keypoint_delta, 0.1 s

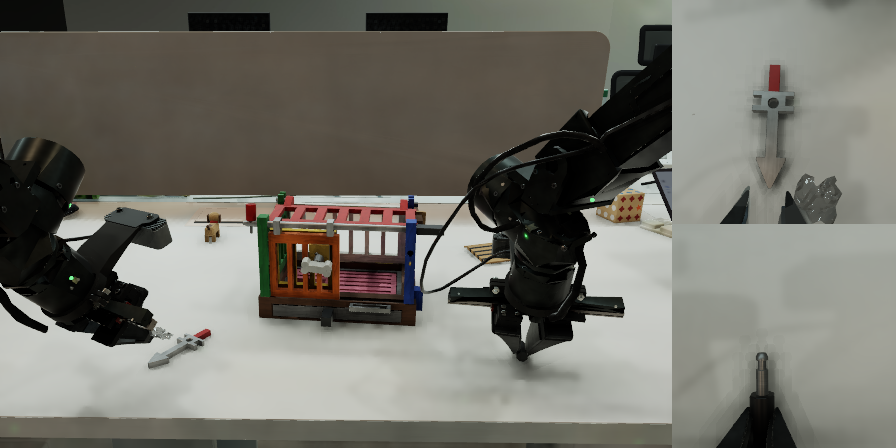R 206 329 548, 8 92 39, 98 0 -19, 11. L -206 296 518, 34 78 53, 84 -1 -54, 17. Camera 343, 0 32 95, 100 0 0

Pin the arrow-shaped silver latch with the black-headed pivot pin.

R500500500511500498489500502 L500499503499497504507496501
